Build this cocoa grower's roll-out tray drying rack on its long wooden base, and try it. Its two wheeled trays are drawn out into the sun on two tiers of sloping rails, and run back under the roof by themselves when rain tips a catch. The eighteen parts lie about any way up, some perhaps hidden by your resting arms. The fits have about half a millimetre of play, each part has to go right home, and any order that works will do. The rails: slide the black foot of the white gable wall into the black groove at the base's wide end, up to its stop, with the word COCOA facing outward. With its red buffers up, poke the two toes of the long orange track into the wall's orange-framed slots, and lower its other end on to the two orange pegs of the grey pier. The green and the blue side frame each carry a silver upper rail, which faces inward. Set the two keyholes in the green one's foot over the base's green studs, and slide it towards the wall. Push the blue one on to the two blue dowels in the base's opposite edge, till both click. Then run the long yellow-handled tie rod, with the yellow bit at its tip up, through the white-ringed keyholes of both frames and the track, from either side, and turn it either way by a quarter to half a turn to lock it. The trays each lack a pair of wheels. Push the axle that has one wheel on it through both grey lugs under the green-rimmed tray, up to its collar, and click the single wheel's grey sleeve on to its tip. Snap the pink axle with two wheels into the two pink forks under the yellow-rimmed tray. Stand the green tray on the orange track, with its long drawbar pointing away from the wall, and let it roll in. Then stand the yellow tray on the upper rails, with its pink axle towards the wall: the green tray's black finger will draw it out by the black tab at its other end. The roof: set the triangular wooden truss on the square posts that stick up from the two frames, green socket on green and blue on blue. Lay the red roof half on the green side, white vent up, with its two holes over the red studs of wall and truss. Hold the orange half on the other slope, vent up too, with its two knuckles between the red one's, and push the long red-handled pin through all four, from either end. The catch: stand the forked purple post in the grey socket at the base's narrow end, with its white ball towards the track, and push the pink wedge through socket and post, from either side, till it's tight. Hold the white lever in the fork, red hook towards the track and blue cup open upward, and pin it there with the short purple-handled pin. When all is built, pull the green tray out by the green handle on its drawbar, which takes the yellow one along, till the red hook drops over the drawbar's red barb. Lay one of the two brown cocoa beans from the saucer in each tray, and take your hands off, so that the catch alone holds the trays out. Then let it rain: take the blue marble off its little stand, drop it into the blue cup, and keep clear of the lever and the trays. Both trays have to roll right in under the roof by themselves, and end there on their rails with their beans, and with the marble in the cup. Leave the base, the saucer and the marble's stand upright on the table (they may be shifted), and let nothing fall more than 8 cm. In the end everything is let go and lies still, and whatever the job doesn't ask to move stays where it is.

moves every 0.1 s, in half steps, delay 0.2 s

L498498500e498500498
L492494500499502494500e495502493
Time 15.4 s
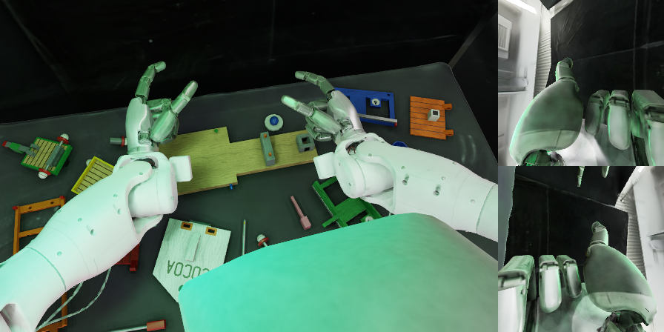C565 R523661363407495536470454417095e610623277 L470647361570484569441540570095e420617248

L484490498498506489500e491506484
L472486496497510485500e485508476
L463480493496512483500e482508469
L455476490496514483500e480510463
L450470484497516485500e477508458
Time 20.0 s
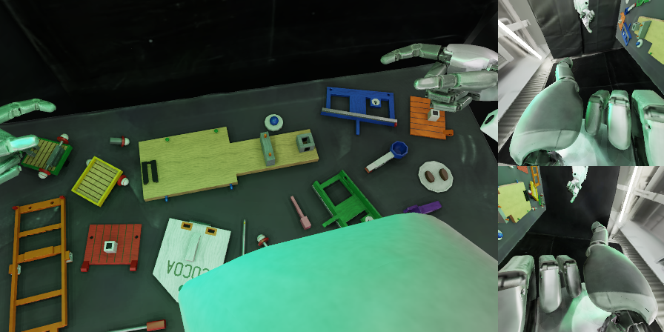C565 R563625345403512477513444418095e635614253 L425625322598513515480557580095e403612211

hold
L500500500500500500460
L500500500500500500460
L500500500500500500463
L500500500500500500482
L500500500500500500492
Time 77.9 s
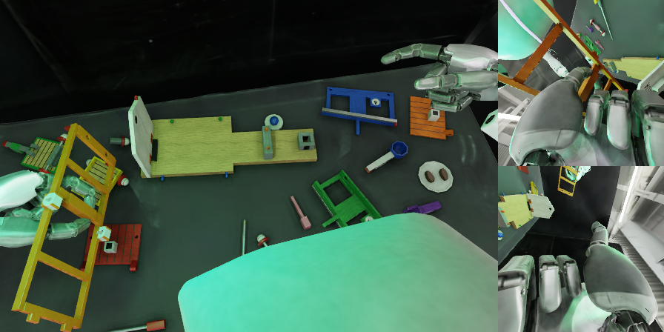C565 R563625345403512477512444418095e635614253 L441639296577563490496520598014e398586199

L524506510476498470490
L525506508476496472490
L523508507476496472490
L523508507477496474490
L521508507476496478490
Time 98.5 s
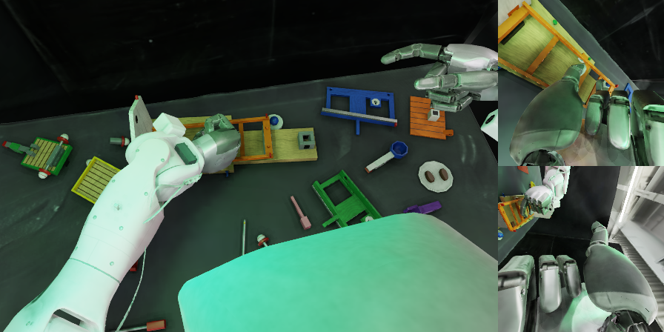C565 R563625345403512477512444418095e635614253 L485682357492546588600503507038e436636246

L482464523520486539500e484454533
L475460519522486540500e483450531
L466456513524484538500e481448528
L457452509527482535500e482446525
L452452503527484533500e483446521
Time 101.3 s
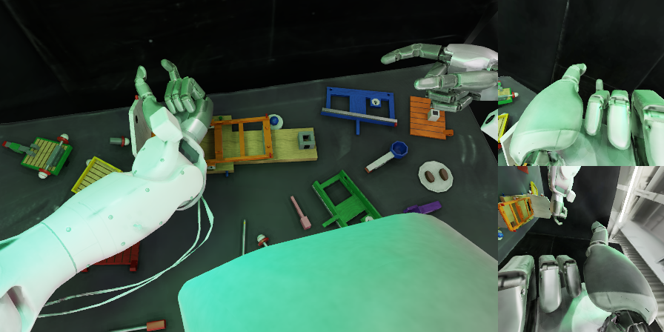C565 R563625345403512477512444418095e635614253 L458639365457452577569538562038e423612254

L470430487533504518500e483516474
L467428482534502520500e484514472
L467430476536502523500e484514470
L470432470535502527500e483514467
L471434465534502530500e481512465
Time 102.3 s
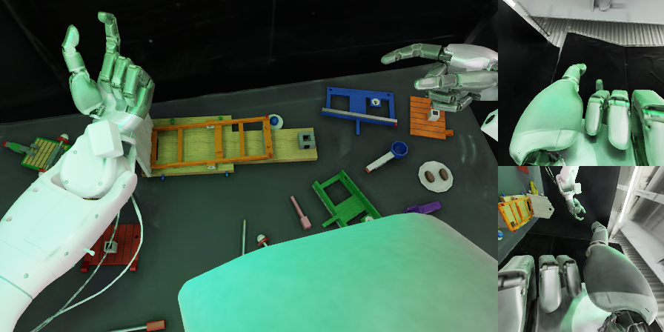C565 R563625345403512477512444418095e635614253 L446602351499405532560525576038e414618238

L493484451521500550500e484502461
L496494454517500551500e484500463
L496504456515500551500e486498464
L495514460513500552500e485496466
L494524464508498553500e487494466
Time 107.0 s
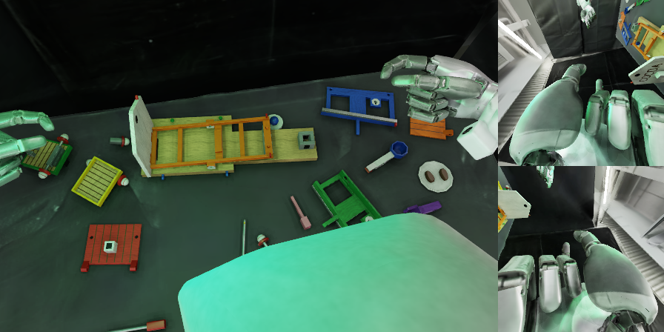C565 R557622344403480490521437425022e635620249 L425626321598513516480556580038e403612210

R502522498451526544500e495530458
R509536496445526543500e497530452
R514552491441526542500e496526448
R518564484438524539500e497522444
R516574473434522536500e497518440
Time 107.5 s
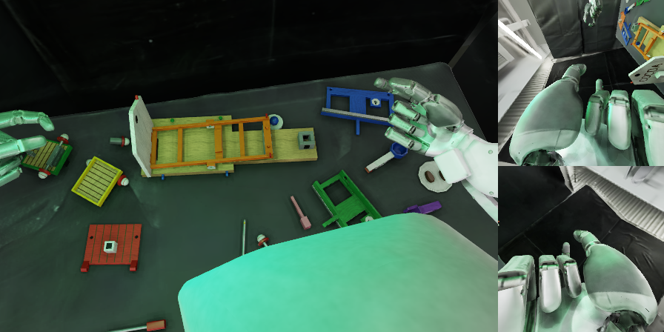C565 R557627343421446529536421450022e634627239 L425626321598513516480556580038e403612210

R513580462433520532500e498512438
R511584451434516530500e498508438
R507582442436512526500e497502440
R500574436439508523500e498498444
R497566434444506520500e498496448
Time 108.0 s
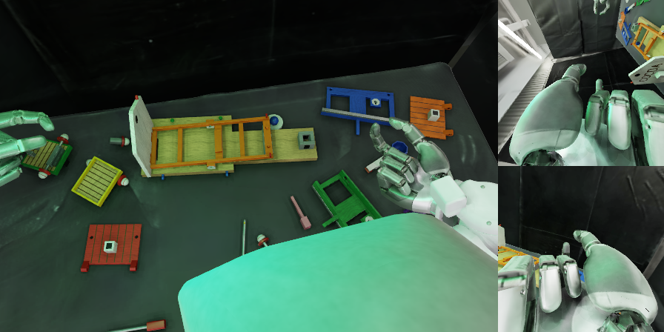C565 R560646334447457572557418492022e633631223 L425626321598513516480556580038e403612210

R495556433451504517500e499492452
R492544439460500515500e499492459
R492532447467500511500e499492469
R493522459476500507500e499492477
R497514477487500503500e499496485
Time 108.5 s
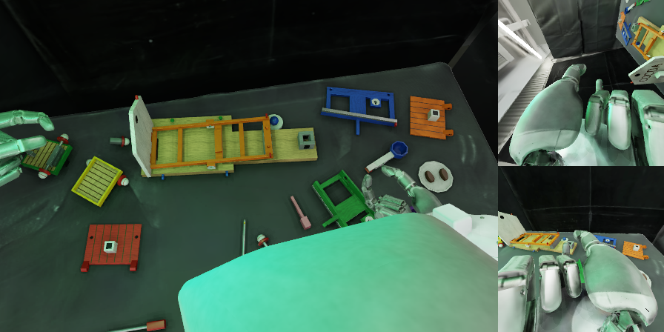C565 R559661317455485588570433525022e632630212 L425626321598513516480556580038e403612210

R498506489e499498494
hold
hold
hold
hold
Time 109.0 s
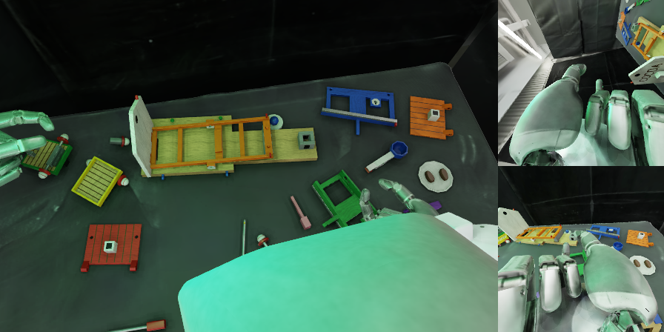C565 R558663313455491589571437530022e632629209 L425626321598513516480556580038e403612210

R496504499497498503500e501498504
R487514495490496508500e503498513
R476526488480494514500e507498522
R467538482471490518500e509498533
R464544477464490521500e511496542
R465550473460490522500e512492546
R472554471456492523500e514488548
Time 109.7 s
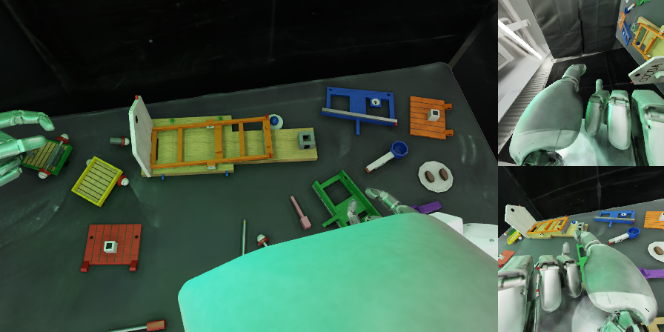C565 R552671309450503587577456546022e634628216 L425626321598513516480556580038e403612210

R482552471452494522500e513482550
R496552472451498517500e514478548
R507548477453502516500e512476544
R518544484456506512500e511474540
R529538490461510509500e510472535
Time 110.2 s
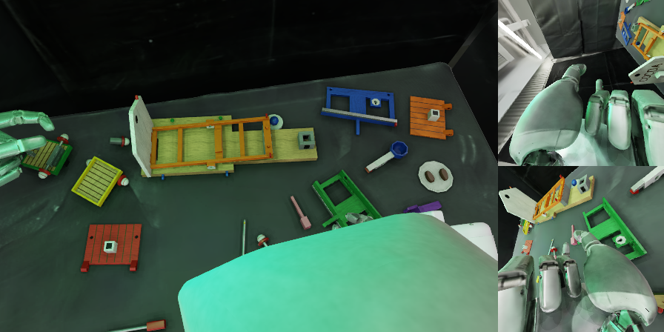C565 R548685301444530577580496559022e637624227 L425626321598513516480556580038e403612210

R534532495467510509500e510474529
R533524497472510506500e507478522
R526516502481510504500e505482515
R516510502489506502500e504490509
R506502501e502496502
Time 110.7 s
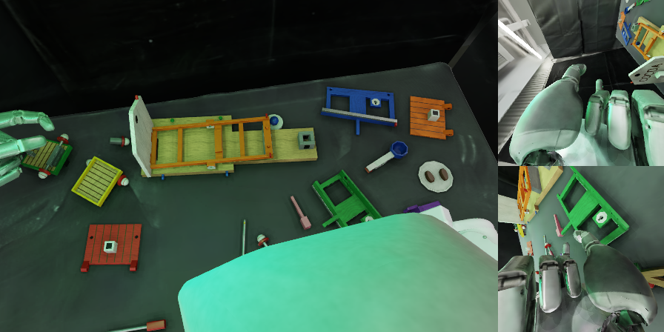C565 R555692300448547571585517550022e639618234 L425626321598513516480556580038e403612210

hold
hold
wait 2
R497506503
R494512507
R494512507
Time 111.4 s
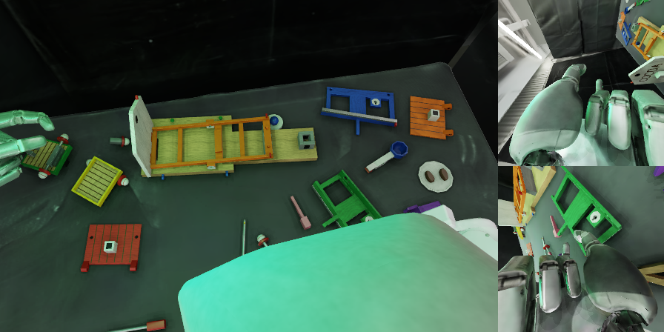C565 R556693300449549571585519548022e640618235 L425626321598513516480556580038e403612210

R494510507
R495510505
R495508503
R495506503e499500512
R497506505e499498514
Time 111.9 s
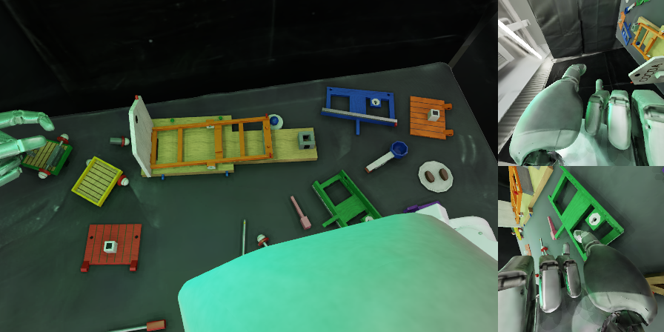C565 R555696301449549571585519548022e638621235 L425626321598513516480556580038e403612210

R498506508
R497506505
R495506503
R497506503
R497506503
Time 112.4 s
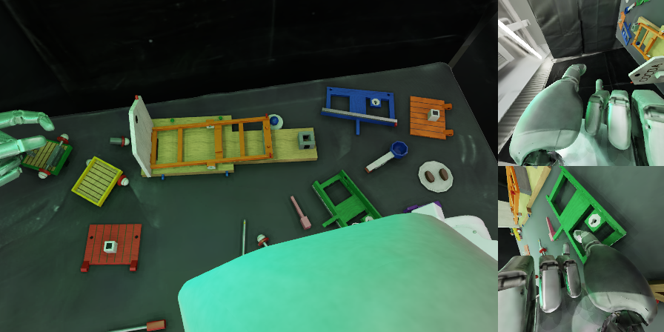C565 R554697302449549571585519548022e637622237 L425626321598513516480556580038e403612210

R495506503
R495506503e499498512
R497504503e499496514
R499502506500502500487
R498506502498502500487
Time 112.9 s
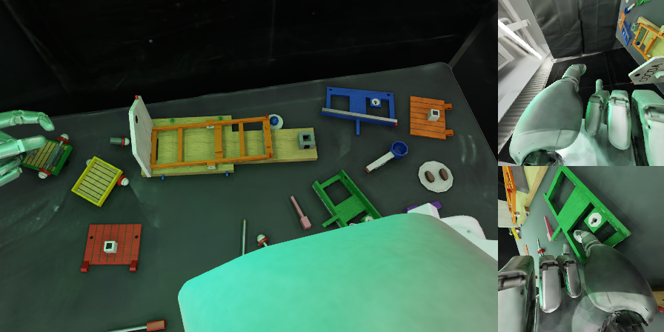C565 R553699303449549570585519549022e636624238 L425626321598513516480556580038e403612210

R498508500500500500495
R498506500
R496502499500500500492
R498500500500500500492
hold
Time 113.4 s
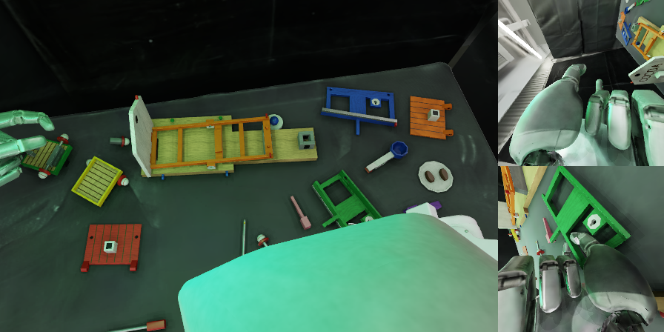C565 R553700303449549571586519548007e636624239 L425626321598513516480556580038e403612210

hold
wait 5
R500488500
R500476500
R502482500
R502484500
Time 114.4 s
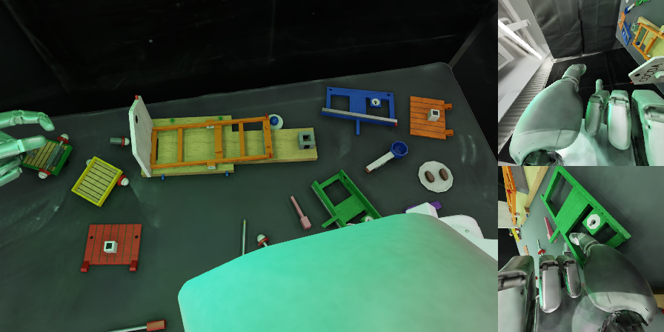C565 R552699303449549571586519548005e636623239 L425626321598513516480556580038e403612210

R500476500
R502482500
R502492500
R500494500
R500496500e504488509
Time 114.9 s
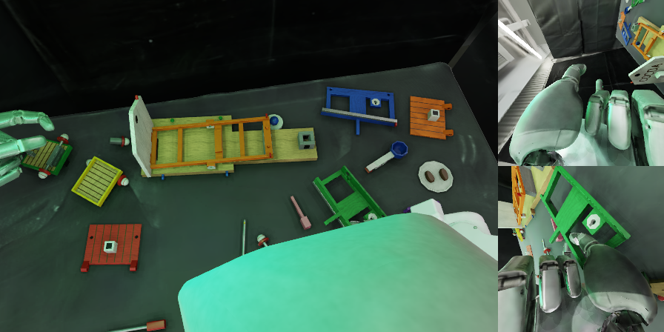C565 R553694303449549571586519548005e638620239 L425626321598513516480556580038e403612210

Re502490509
R501496504
hold
hold
hold
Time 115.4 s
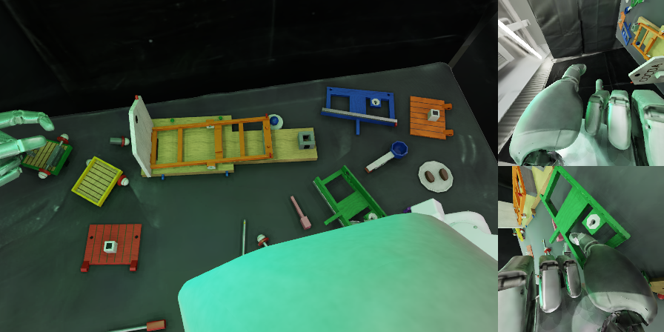C565 R553693303449549571586519548005e638618240 L425626321598513516480556580038e403612210

hold
hold
L500500500500500500484
L500500500500500500484
L500500500500500500493
hold
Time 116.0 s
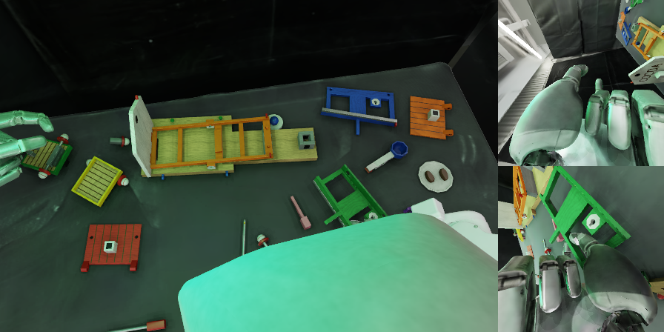C565 R553693303449549571586519548005e638618240 L425626321598513516480556580027e403612210

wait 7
L505500503498500498500e500500502
L519498508498498491500e500500502
L533494516495492485500e500498500
L548498521489488477500e498496500
L558506524482486469500e498494502
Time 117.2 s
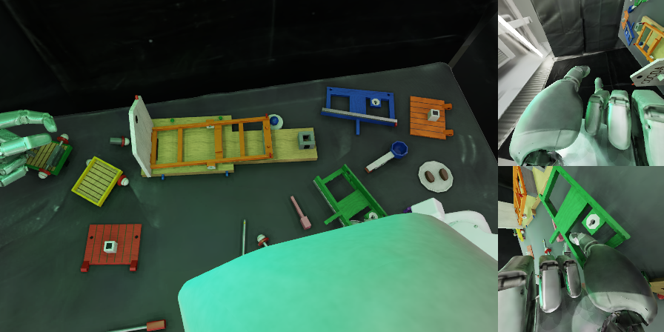C565 R553693303449549571586519548005e638618240 L427625323598508517481558579023e403612210

L565514521475484466500e498494502
L568528516466482461500e498494500
L570544506456482459500e498492500
L573560494447482461500e496492499
L575574478441482464500e497492497
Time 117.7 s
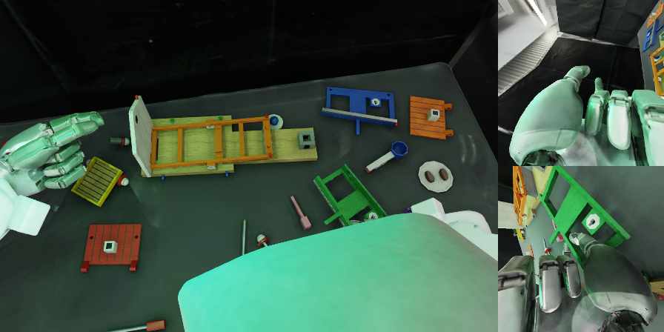C565 R553693303449549571586519548005e638618240 L444630328593484534492579560023e402611210

L574584464436486467500e497492497
L571584451434490473500e498494500
L564576443439492478500e498494498
L557566441449494482500e498494498
L542548450462498487500e498496500
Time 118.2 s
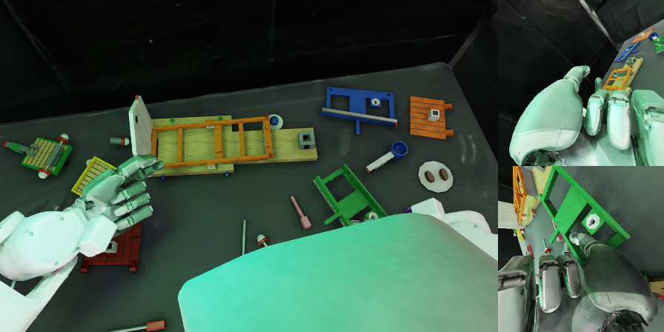C565 R553693303449549571586519548005e638618240 L463651319581483557515599508023e402609210

L524526468477500493500e500498500
L509508490490500498500e500500500
hold
hold
hold
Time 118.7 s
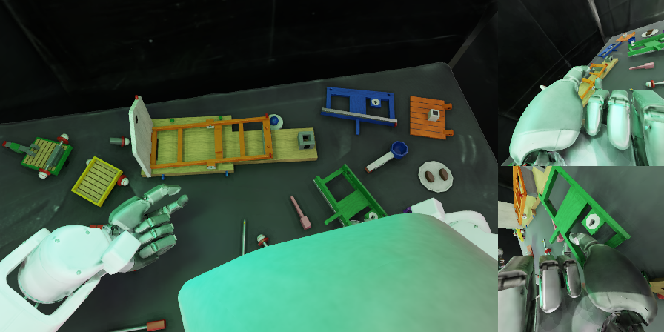C565 R553693303449549571586519548004e638618240 L471659310578492561523596484023e401608209

hold
R494496501508490492498
R487492501518480484498
R485490503522476483498
R485492501522474483498
R485492501524476483498
R485490503524476485498
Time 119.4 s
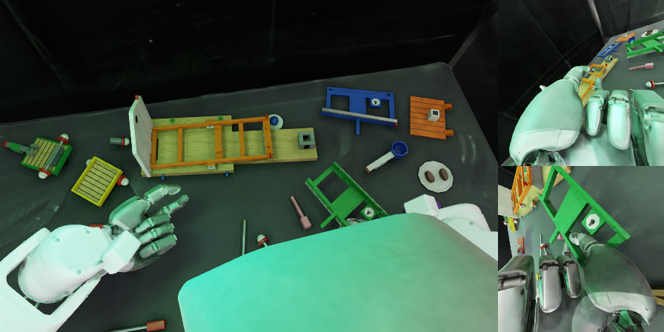C565 R550692303444546569579503561004e638618241 L471659310578492561523596484023e401608209

R485490503524476485498
R483490502524478483498
R484492500524478483498e498492518
R485492501526476485498e497490520
R487488505528476486498
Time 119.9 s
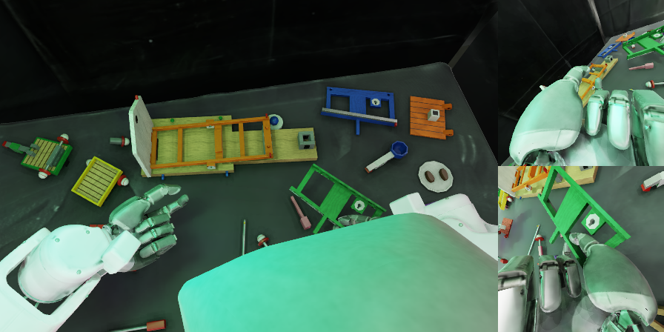C565 R547690303436540565562476575004e637619243 L471659310578492561523596484023e401608209

R485488503526478485498
R483490502526478485498
R483490502525478487498
R483490502527478488498
R484490500527478488498
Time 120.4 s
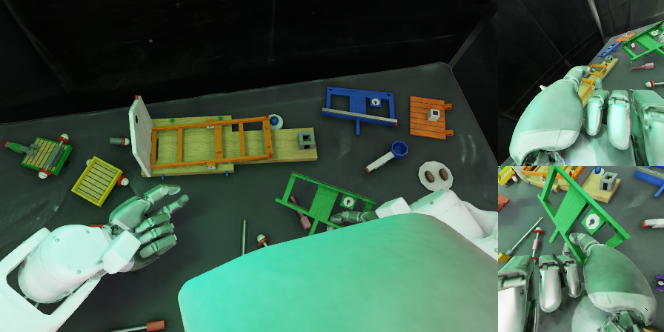C565 R543688304428534560540450577004e636618247 L471659310578492561523596484023e401608209

R482488500527480488498e498490518
R481488502527480488498e497490520
R484486507529480488498
R483490502529478488498
R482490500531480489498
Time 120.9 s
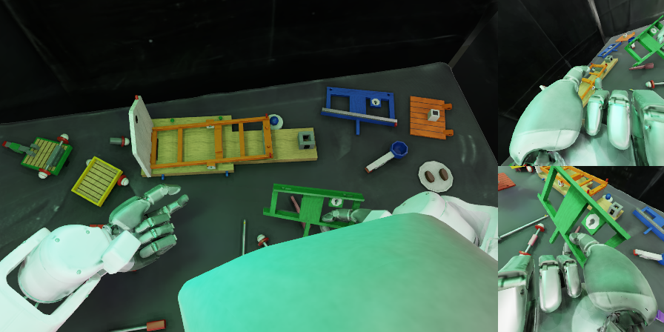C565 R539685305420529553518428567004e636617250 L471659310578492561523596484023e401608209

R479488501531480491498
R481488502531480491498
R481488502531480491498
R479488501531482491498
R479488501530482493498
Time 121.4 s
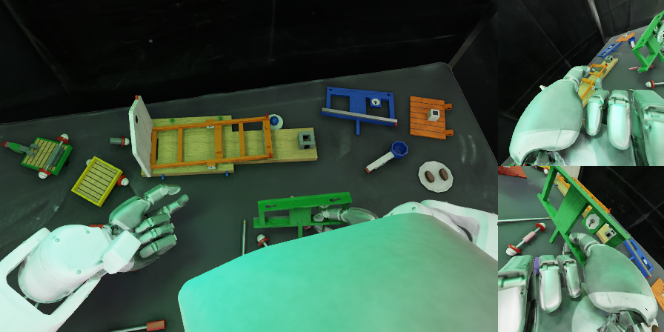C565 R534683305414524544498411545004e635617252 L471659310578492561523596484023e401608209

R479488501530482493498e494494515
R479486501532482493498e494494517
R479484503534482494498
R479488501532482493498
R479488501532484493498
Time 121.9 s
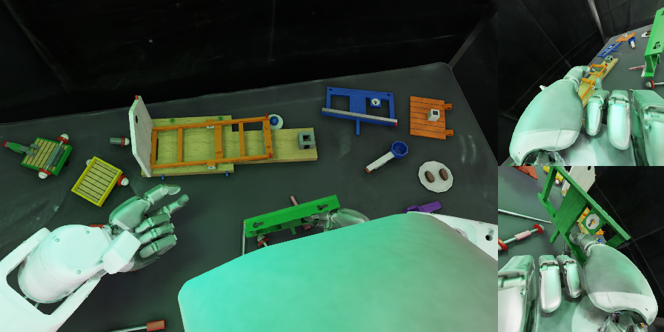C565 R530680306409519536486402515004e633617255 L471659310578492561523596484023e401608209

R479486501534484494498
R477486501534484495498
R477486501534484495498
R479488501534484495498
R479488501534486495498
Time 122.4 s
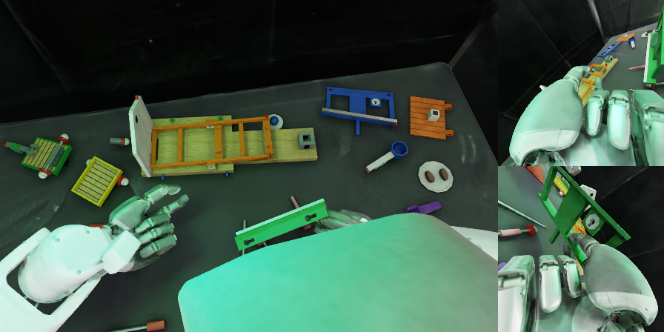C565 R524676306405515527479404482004e631618257 L471659310578492561523596484023e401608209

R479488501534486495498
R479488501534486495498
R486492499519492498498
R494496499
hold
